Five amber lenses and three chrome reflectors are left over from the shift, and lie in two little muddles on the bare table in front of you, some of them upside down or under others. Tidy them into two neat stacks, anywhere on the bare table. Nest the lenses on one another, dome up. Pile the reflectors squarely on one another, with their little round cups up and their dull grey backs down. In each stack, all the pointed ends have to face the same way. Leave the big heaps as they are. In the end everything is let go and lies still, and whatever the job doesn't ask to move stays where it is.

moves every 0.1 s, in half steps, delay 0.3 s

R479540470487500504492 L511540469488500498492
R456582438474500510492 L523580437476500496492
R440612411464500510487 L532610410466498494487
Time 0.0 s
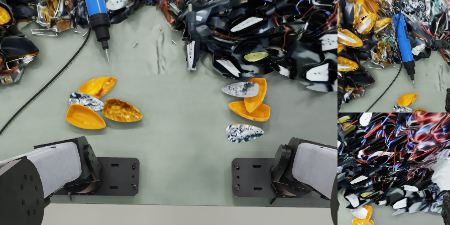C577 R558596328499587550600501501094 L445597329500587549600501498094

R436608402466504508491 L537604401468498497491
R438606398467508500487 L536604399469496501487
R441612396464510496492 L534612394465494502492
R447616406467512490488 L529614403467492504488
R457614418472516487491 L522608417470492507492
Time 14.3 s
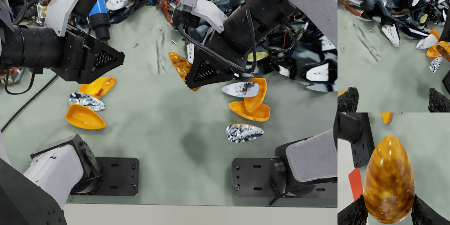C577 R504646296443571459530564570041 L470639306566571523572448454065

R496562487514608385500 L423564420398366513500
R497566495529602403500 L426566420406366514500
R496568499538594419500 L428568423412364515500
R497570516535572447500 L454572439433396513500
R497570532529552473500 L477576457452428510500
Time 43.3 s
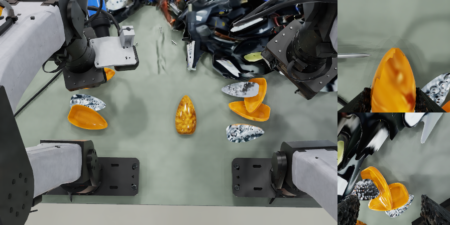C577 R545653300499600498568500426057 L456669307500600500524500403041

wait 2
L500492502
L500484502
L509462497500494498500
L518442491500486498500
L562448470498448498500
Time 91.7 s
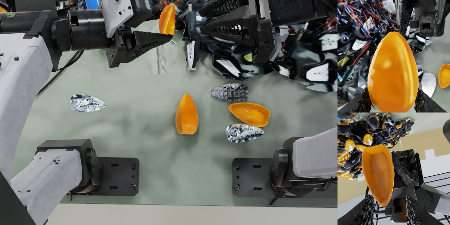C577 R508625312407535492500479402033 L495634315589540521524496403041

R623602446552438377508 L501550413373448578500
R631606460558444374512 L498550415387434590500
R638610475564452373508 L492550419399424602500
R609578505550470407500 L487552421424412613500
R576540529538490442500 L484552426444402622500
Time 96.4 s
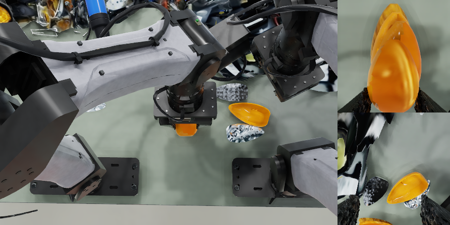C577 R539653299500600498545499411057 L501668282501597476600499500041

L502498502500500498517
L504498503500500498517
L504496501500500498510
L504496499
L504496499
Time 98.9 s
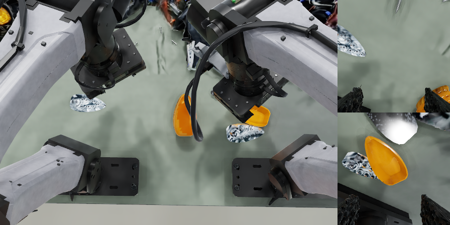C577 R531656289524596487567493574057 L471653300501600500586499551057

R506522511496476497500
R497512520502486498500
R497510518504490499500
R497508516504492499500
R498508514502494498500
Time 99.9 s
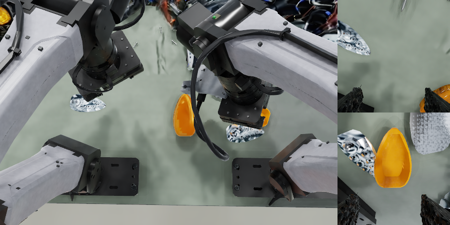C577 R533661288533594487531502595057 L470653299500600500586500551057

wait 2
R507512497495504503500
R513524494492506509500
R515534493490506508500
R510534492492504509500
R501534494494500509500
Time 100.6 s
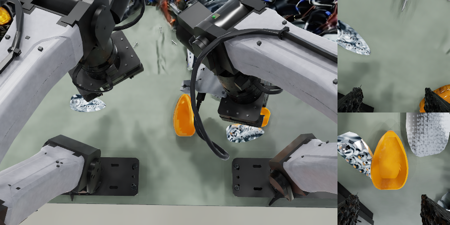C577 R534662289533594488531501595057 L470653299500600500586500552057

R499536494497500508500
R499532494497500508500
R497526495499502508500
R494516497499502508495
R492510497499502506495
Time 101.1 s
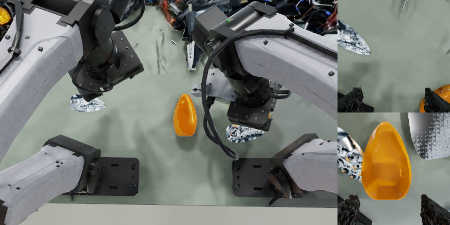C577 R538668288532593485532505595057 L470653299500600500586500552057

R492506497497502506495
R493504495497502506495
R493504493495502505495
R495504493495504505495
R495504493497504504495
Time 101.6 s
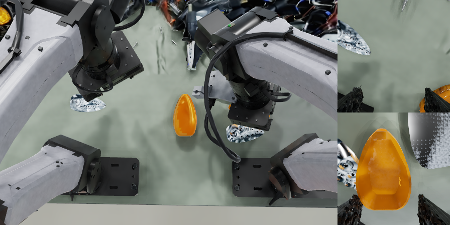C577 R538670288531594486531504595051 L470653299500600500586500552057

R497502495498502502495
R499502496498500502495
R498500498500500500495
R500500498500500500495
R500500498500500500495
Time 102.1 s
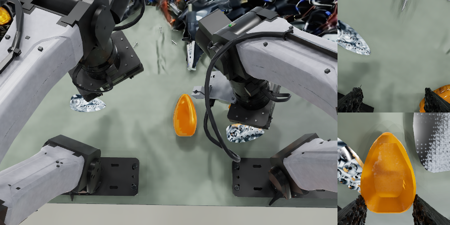C577 R537671287529594484532506594043 L470653299500600500586500552057

R500500500500502500495
R500492500500500500508 L513486506491538480500
R500484500 L524474512482574462500
R489454504496502511500 L537460519484606442500
R480426511494504523500 L553450519488626427500
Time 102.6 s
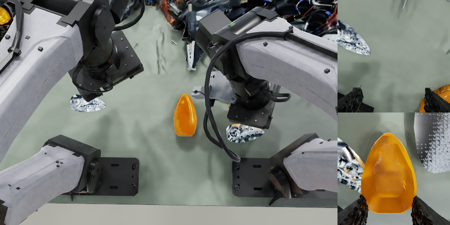C577 R537671287529594484532506594041 L470653299500600500586500551057

R446400533490506567500 L561446512502632415500
R419392547484506607500 L564444507514632405500
R398394547491494632500 L564440505532624398500
R381398544505484647500 L566436507545616392500
R369398542527474651500 L567430512564604389500
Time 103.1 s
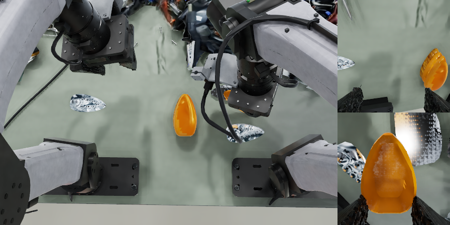C577 R534664291516597482536511593041 L473649304523596487597477506057

R365390552545476654500 L568426516576592387500
R367382566568480650500 L566424519592578390500
R372382573584484646500 L565422523602566392500
R411404560569490607500 L565422525615548396500
R447420546553494570500 L565424521623536399500
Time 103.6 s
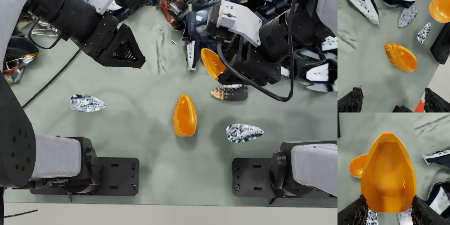C577 R515648302433573487515531594041 L481641306565573480547441435057

R474434534536496541500 L563432521601520420500
R485454518524496524500 L560430529583508441500
R488466508513496517500 L544440528555500461500
R491472505510498512500 L531452520533500471500
R493478503509498508500 L516470515514498478500
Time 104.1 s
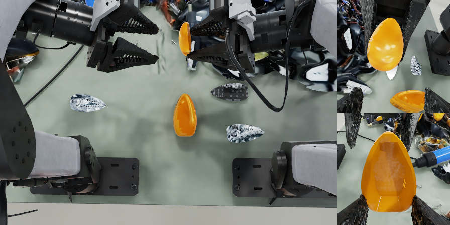C577 R502638310406534500503507600041 L491633308591541492501480402057

R496486501505500505500 L513478508503498480500
R498492500 L511480504501500484500
R500500500 L510480504501500484500
L508482503500500488500
R500504498 L506486503500500490500
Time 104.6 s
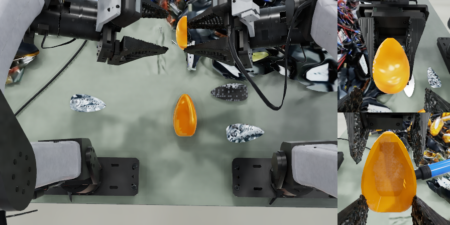C577 R501634311404527501501501600041 L494629311594534499499500400057

R500504498 L504492501499500494500
L502498500
L502500502
L500502500
hold
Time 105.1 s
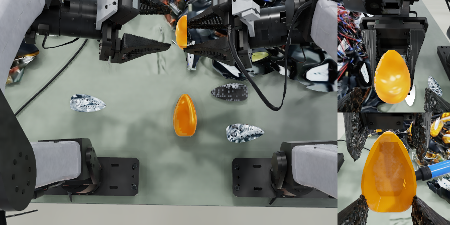C577 R501634311404527501501502600041 L495626311596528499499500400057

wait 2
L510504502498500502500
L520504501497498504500
L526504500
L526502502497494504500
L519498507499492504500
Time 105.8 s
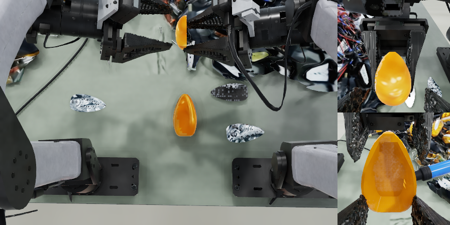C577 R501634311404527501501502600041 L497626311596528498499499400057

L512500510499492504500
L506500511501492504495
L502500511503494505495
L499502508503496505495
L497502506505496505495
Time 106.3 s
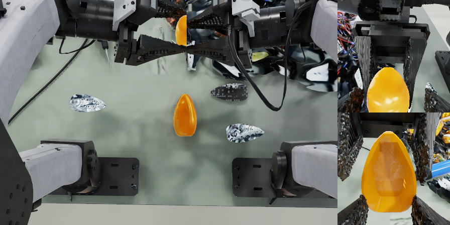C577 R501634311404527501501502600041 L501627311596528498499496400057

L497502504505496505495
L497502504505496505495
L498502502504498503495
L498502502504498503495
L500502502502500502495
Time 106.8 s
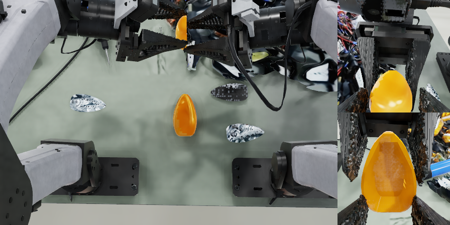C577 R501634311404527501502502600041 L502627311596528499500494400048

L500502500502500502495
L500500500500500500495
L500500500500500500495
L500498498500500500495
L500498498500500500495
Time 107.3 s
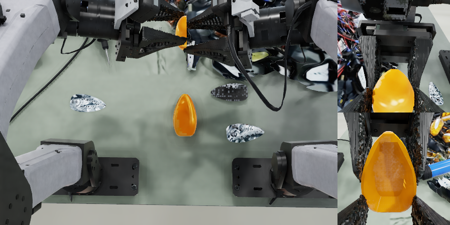C577 R501634311404528501502502600041 L501627312596529500501496400039

L500498500500500500508
hold
hold
hold
hold
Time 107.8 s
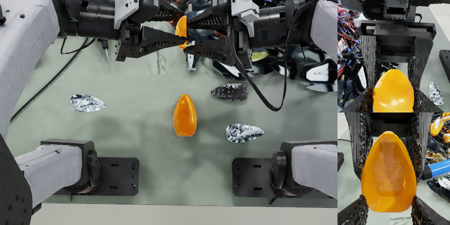C577 R501634311404528501501502600041 L501627312596530501502497400038

R502500502500500500526
R502500500500500500526
R502500502500500500515
hold
hold
hold
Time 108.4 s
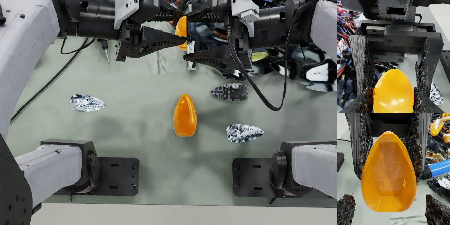C577 R501634311404528501501502600066 L501627312596530501502497400038

R502500500 L498498500
R506498499 L494498501
R529504499498500486500 L469504501500500512500
R555510501497500471500 L445510499500502526500
R589528489472512440500 L456526484458500544500
R612548462446524416500 L481542458415500556500
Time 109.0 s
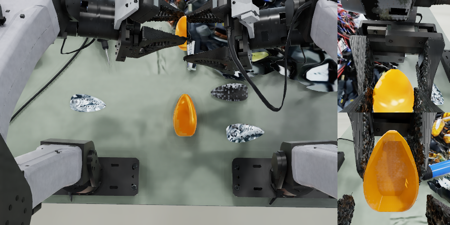C577 R501634311404528500501501600066 L501627311596530500502497400038

R628562443426542400500 L501556435385490569500
R637564434421556391500 L504560432370478581500
R645562438426574388500 L499562433374458596500
R652562443433588385500 L494562438382446608500
R659560448449602384500 L492564440398432618500
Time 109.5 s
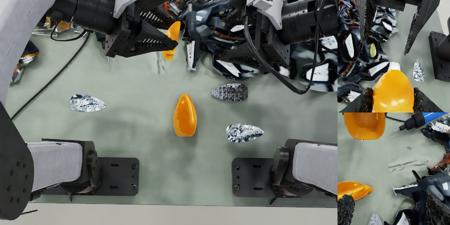C577 R519640311423564504518515597066 L498632309584553488506468405038

R663556451462608382500 L489564445413420627500
R621542460476582413500 L487566447438406633500
R581524479489554443500 L486566451458396637500
R549510496500532467500 L484566463483398625500
R530504503503520480500 L484570477501404614500
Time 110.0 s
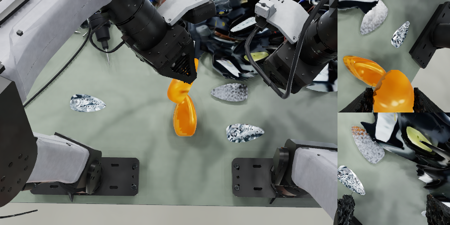C577 R543650302481598499571514569066 L502642296547581464560441446038

R520504503504514487500 L482576497508426581500
R516504503504510489500 L480580511511448553500
R511502504503506492500 L477562516509468532500
R505500505503502494500 L479542515506482521500
R501500504 L485522514506490515500
